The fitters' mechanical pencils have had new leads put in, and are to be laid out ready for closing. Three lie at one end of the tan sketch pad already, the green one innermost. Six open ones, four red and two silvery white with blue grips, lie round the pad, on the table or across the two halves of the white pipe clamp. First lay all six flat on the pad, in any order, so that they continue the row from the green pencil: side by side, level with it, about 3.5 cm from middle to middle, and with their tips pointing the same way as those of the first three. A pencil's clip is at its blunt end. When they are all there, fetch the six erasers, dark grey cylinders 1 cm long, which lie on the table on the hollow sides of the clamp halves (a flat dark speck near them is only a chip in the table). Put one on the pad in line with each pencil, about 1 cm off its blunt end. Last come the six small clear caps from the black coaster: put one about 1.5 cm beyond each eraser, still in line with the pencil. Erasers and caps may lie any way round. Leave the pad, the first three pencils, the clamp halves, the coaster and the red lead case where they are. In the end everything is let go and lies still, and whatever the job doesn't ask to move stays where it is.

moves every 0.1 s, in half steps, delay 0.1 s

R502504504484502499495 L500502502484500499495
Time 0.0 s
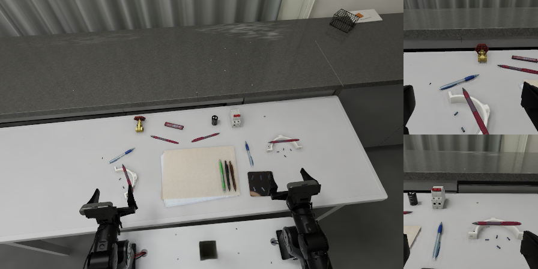C558 R567695331492522597600498509100 L423698320489520597599503510100

R503506508468502497495 L498502504468498497495
R503504512458502496492 L497500508456498496492
R505482516458502494495 L497492510452498494494
R504476520460502495500 L499494514452498494500
R504478522460504497500 L499498514450498494500
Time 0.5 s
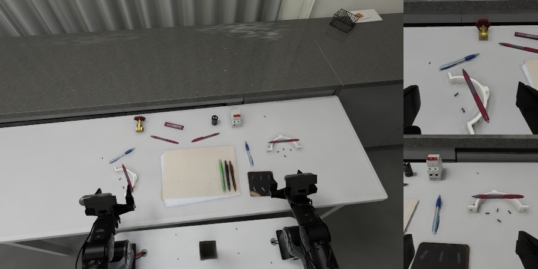C558 R567701332494550586600498508091 L423699321489547588599503511090

R504482524460504497500 L498502518450498494500
R504486526458502496500 L498504518450500494500
R504488526458502496500 L498506520450500494500
R504490526458500494500 L500510520450500494500
R502494526458500496500 L502512518453500492500
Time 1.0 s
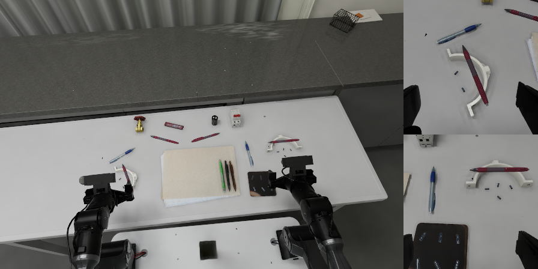C558 R567703334496573568600499507091 L422700325491572569599503511090

R504494524462500497500 L503514516457500492500
R502492520470500497500 L503512510462502493500
R503492516476500498500 L502512504468500493500
R503492514480500498500 L504512500470500493500
R503492512480500498500 L504510498472500494500
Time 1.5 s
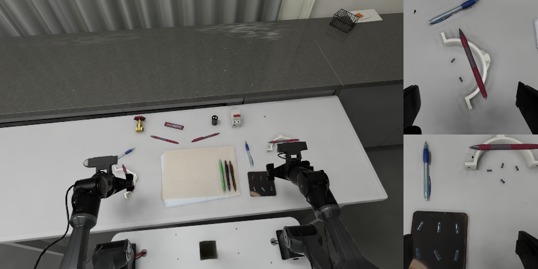C558 R567706338497589546600500507091 L422704330494588547600501510090

R501490512480500498500 L504508498472500494500
R501488508484498499500 L505506494476502494500
R502486504490498499500 L505502490484502497500
R502484502 L505498484490502497500
R502482500 L506496482492500497500
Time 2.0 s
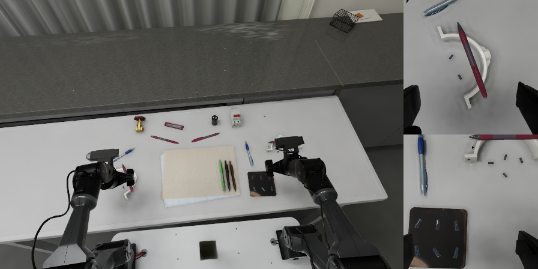C558 R567708340497593537600500507091 L422706332496592538600501509090

R504480500 L506496482492500497500
R504480500 L506496482492500497500
R504480500 L505496484494500497500
R502484498 L503496488
R500490498 L503496494
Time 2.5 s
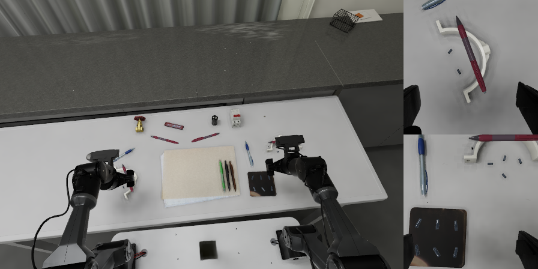C558 R567706340497593537600500508091 L423706330497594535600500509090

R500494498 L500496498
R500496500
R500496500
hold
hold
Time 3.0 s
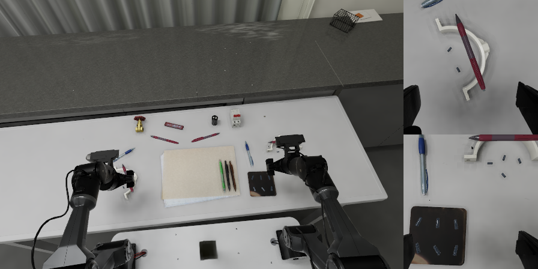C558 R567706340497593536600500508091 L423705330497594535600500509090

hold
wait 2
R503498510496514504495
R508498521491528509495
R511498531487540515490
R515500533485544515490
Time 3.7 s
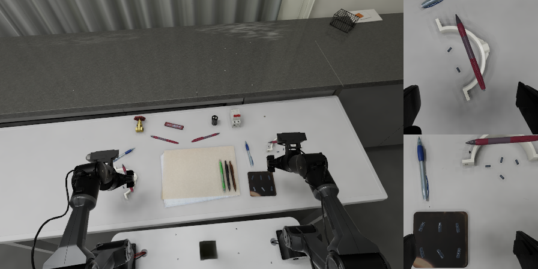C558 R568704342497593535600503499085 L423705330497594535600500509090

R519502538485546513490
R521502540485546513490
R524502546485546513490
R526502548485546511490
R526500550485546511490
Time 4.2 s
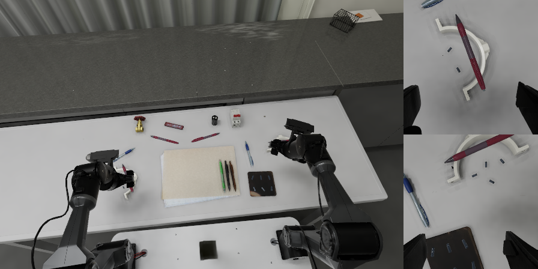C558 R571704351498596528594511468066 L423705330497594535600500509090

R526500550485546511490
R528500549485546509490
R528500547485546509490
R528502547485546507490
R528502545486546505490
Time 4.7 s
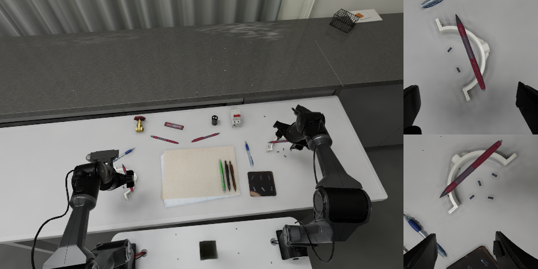C558 R575704364497598520578514439047 L423705330497594535600500509090

R526506542486548505490
R527508538488548505493
R527514534488548503500
R527520530488548503500
R522526522488548501500
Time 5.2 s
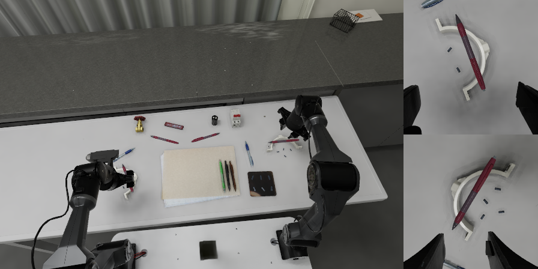C558 R579708376498599512551511415035 L423705330497594535600500509090

R519528514488548501500
R514514499490532499500
R513510493492532499500
R511508489492532497500
R511504487492530497500
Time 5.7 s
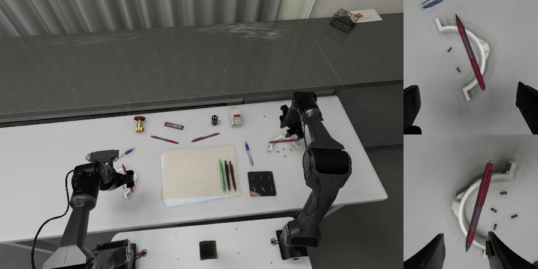C558 R580715380498600507529507405035 L423705330497594535600500509090

R509504487492524497500
R507502485494518495500
R507500485494516495500
R508500483492516495500
R506502482492514495500
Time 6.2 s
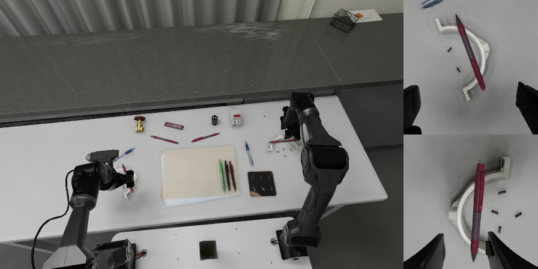C558 R581719381498600503512504401035 L423705330497594535600500509090

R504502482492514495500
R503494484494510495500
R503488484496504496500
R503482486
R503480486
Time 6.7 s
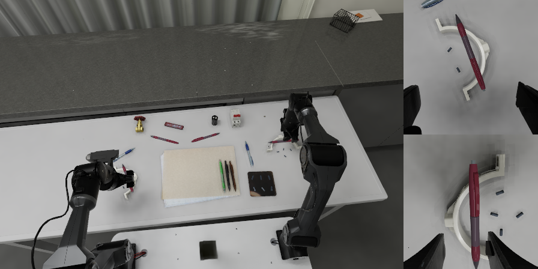C558 R581722380498600501505501400035 L423705330497594535600500509090

R503480484
R503482484
R503482486
R503486488
R501492490
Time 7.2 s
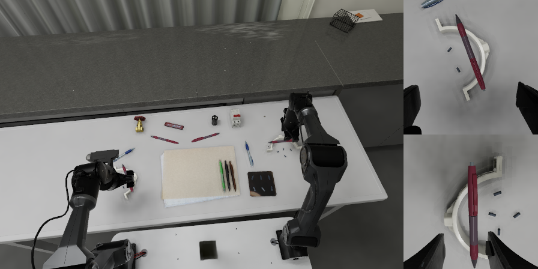C558 R581720380500600501506501400035 L423705330497594535600500509090

R501498494
hold
hold
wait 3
R500526498500500500495
R501552494500498500495
